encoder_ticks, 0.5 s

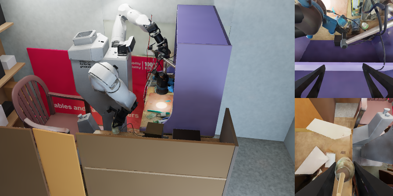R joints 14 -132 21 156 8 38 48, 71 -295 93, -57 -3 -82, -4 100 -1, 40. L joints 5 120 31 -137 7 -28 67, 387 216 409, 54 -2 -84, 0 100 -2, 89. Camera 433 -1598 1219, -9 82 -56, 99 11 0
2206,547,2288,3824,2137,2483,2595,40,2107,3418,2402,489,2130,1726,2806,89

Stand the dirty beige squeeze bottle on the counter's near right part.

2218,564,2312,3818,2178,2480,2589,35,2107,3418,2402,489,2130,1726,2806,89
